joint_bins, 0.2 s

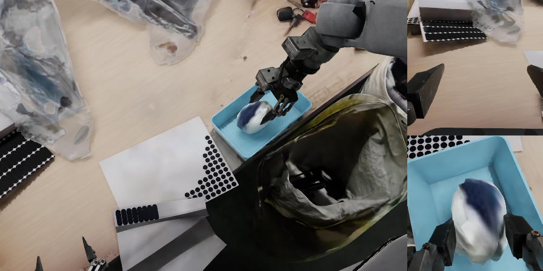R joints 38 18 -99 86 43 2 -52, 438 -310 53, 7 53 -85, 99 -12 0, 49. L joints 100 -72 -30 -128 -11 12 1, 410 203 108, 94 -17 -30, -18 -98 -1, 88. Camera 133 59 961, 33 -24 -91, -58 -81 0

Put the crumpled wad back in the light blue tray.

128 128 128 128 128 128 128 22 128 128 128 128 128 128 128 255
